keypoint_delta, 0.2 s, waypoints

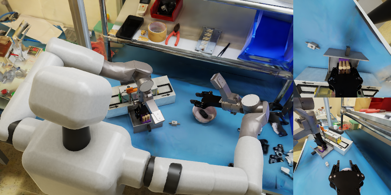R 219 987 787, -72 45 52, 58 -1 81, 40. L -10 1076 751, -1 100 -1, -89 -1 -45, 40. Camera 1108, 0 78 63, 100 0 0

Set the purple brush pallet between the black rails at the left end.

R500500500497500496502500503 L501468499510500507492499497
